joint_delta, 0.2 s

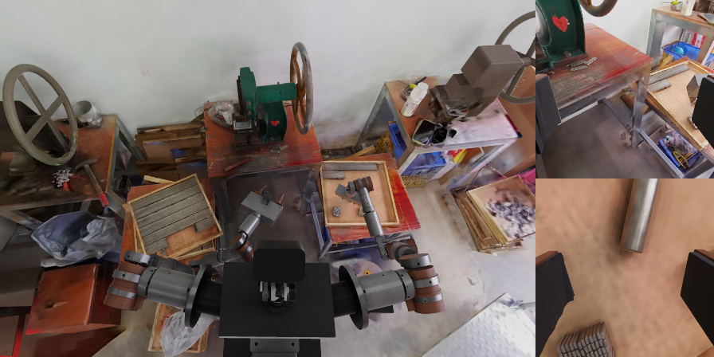R joints -74 72 87 -88 4 93 42, 522 -415 67, 22 -23 -95, -51 -85 8, 59. L joints -93 -106 166 -120 55 84 -38, 392 5 406, 83 -44 -35, -47 -88 0, 71. Camera -127 24 1508, 47 0 -88, 1 -100 0

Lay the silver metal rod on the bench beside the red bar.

R472517481481386440615499 L500499497504498499499501
